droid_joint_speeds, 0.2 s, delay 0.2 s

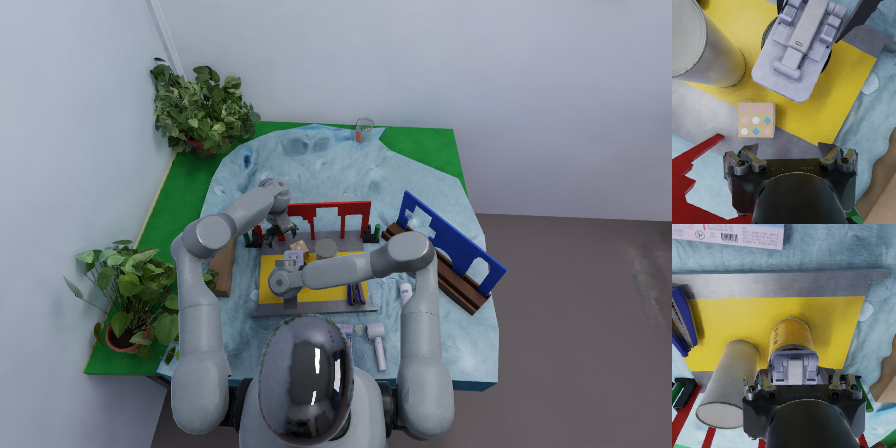R joints 23 89 -81 95 -32 -8 -70, 484 111 145, 51 5 -86, -9 100 1, 67. L joints -31 -75 110 -53 -21 -28 56, 623 168 104, 0 0 -100, -52 85 0, 87. Camera -132 -40 1397, 55 1 -84, 2 -100 1

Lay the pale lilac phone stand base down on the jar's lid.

[0.00, 0.00, 0.00, -0.01, 0.01, 0.02, 0.00, 0.13, 0.03, 0.03, -0.08, 0.00, 0.05, 0.01, 0.03, 0.14]
